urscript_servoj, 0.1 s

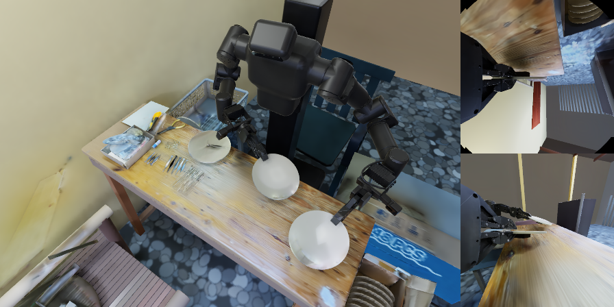R joints 31 -23 18 -139 -103 38 -28, 219 80 412, 35 88 -33, -12 -30 -94, 7. L joints 39 23 49 -108 133 53 16, 329 438 411, 90 -28 -33, 31 -10 95, 7. Camera 950 409 1343, -54 -37 -75, -56 83 0
servoj([0.5449, -0.3957, 0.3085, -2.4227, -1.7974, 0.6627, -0.4825]) # right
rq_move(238) # right
servoj([0.6835, 0.3989, 0.8601, -1.8816, 2.3203, 0.9170, 0.2866]) # left
rq_move(238) # left

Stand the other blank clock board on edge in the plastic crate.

servoj([0.5725, -0.4101, 0.2887, -2.4366, -1.7824, 0.6609, -0.4541]) # right
rq_move(255) # right
servoj([0.6835, 0.3988, 0.8601, -1.8824, 2.3203, 0.9162, 0.2866]) # left
rq_move(255) # left
